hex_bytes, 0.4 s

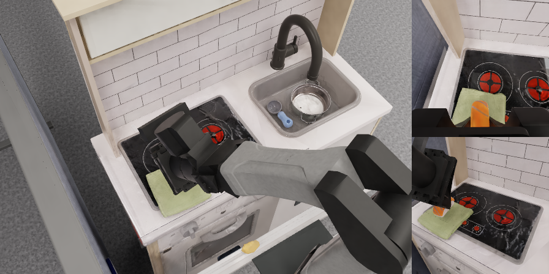R -54 779 418, -42 75 52, 78 0 62, 26. Camera 893, 0 83 55, 100 0 0

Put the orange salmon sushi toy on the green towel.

76480B8517FF77D7FEFFF
